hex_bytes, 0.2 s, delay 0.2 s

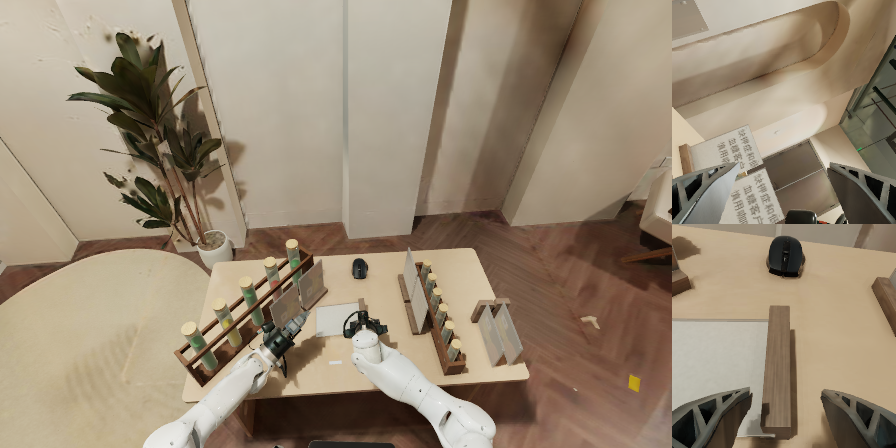R 80 1148 650, 4 64 76, 99 -12 5, 50. L -114 1039 610, 70 -25 67, 6 -91 -41, 53. Camera 1243, -1 71 71, 100 2 0

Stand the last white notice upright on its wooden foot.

7FC7F79878008008006997FA7FF7FF800800800616
